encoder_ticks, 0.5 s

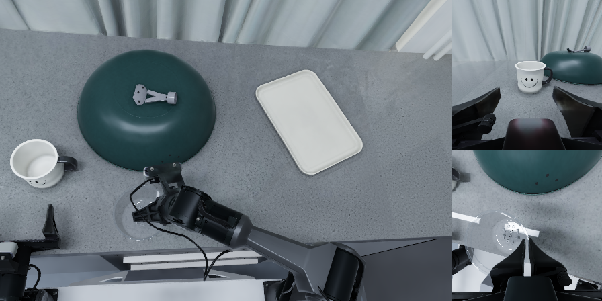R joints 62 90 -75 -10 64 52, 193 3 72, 25 17 -95, 25 -96 -11, 5. L joints 2 -2 3 -4 10 4, 184 300 69, 99 3 -11, 3 -100 -2, 100. Camera -4 4 847, 40 -17 -90, -4 -99 16
2755,3069,1192,1940,2773,2638,5,2069,2021,2080,2005,2163,2093,100

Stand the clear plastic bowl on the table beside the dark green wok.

2581,3008,1221,1981,2789,2405,0,2069,2021,2080,2005,2163,2093,100
